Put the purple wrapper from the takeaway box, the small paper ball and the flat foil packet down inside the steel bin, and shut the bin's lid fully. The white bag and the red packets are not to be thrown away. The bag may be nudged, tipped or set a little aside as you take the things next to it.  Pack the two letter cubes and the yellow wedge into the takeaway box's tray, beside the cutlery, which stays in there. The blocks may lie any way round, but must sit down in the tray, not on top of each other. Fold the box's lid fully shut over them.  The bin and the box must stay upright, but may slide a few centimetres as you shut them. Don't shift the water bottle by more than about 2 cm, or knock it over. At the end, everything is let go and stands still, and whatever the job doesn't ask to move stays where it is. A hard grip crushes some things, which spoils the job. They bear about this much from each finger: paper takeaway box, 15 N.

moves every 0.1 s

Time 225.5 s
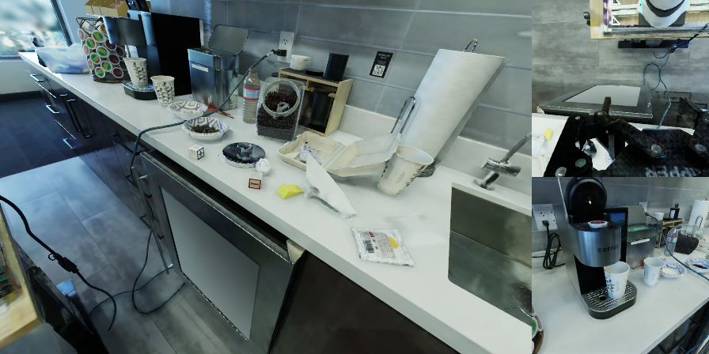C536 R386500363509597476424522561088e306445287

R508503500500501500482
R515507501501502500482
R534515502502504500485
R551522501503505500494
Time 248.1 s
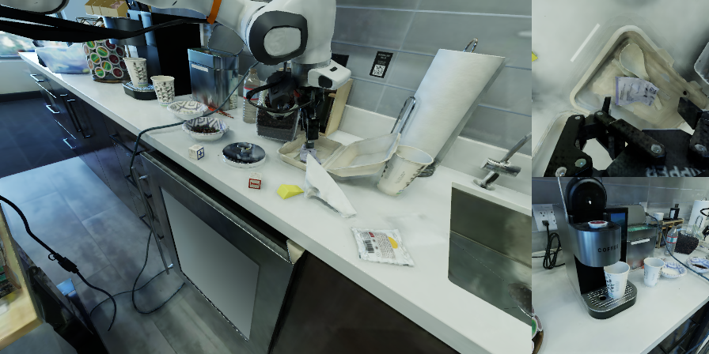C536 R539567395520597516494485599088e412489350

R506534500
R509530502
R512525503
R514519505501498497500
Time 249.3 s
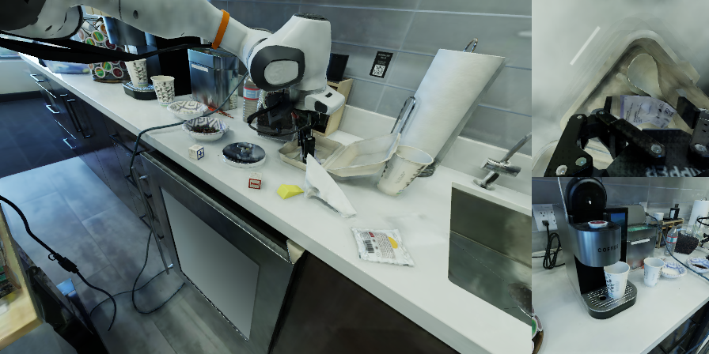C536 R539580395519597516494485599080e414498350

R509502502501499498469
R508497503501499498478
R504500505501499499487
R503500505501499499489
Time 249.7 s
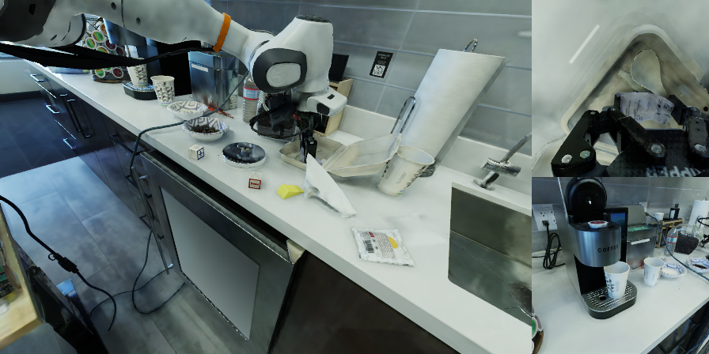C536 R541580395520597517494484599065e414500350

R502500504501499499489
R501500504501499499489
R501500503
R501500503
R501500503
R501500503
R501500503
R501500503
R501500503
R501500503
R501500503
R501500503
R501500503
R501500503
R501500503
R501500503
R501500503
R501500503
R501500503
R498492504
R496485504
R490470505
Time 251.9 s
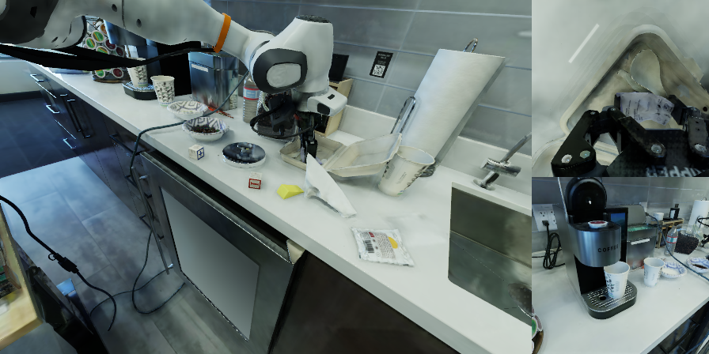C536 R541579395520596517493484598065e414500350

R483455506
R469441507500498499490
R456432507500497498490
R440426506499495498490
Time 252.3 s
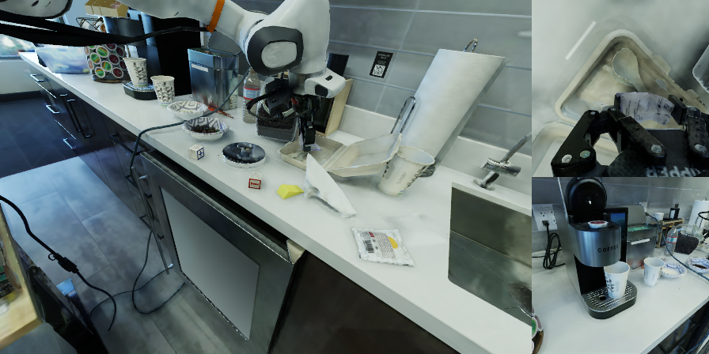C536 R538568400522596519491483598065e410487351

R426424504499494498490
R416425502498493498490
R410429499497493498490
R407435501497493497490
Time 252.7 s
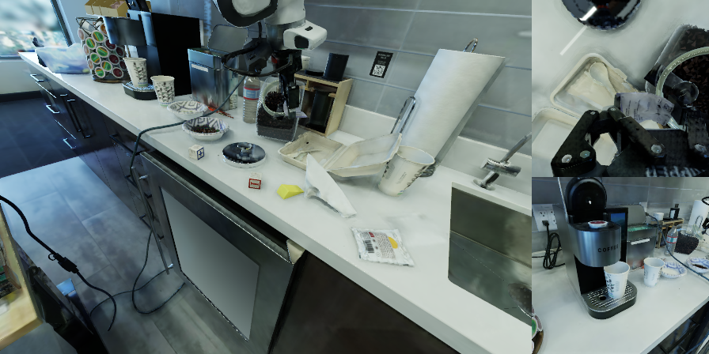C536 R522547407523595521483483597065e397463352

R410437505498492496490
R413438511498492494490
R416440516499492494490
R421444525499492493490
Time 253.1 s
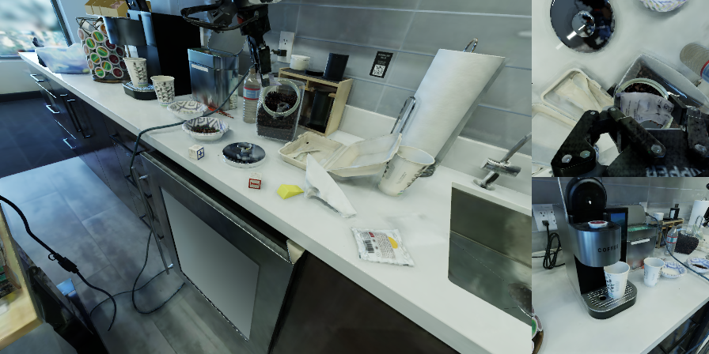C536 R501530416525594522472485595065e381447348

R425449533500492493490
R432456542500492492490
R437462548501491492490
R444470554501491492490
